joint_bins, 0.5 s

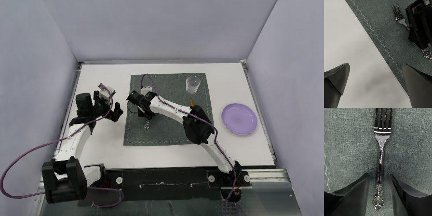R joints 53 140 121 -52 24 46, 354 94 35, 50 1 -87, 3 -100 0, 32. L joints 6 67 39 -8 34 21, 328 255 141, 72 -49 -49, -56 -83 1, 91. Camera -156 27 953, 51 -2 -86, -2 -100 1

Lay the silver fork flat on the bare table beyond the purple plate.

128 133 128 131 127 128 88 128 128 128 129 128 128 255
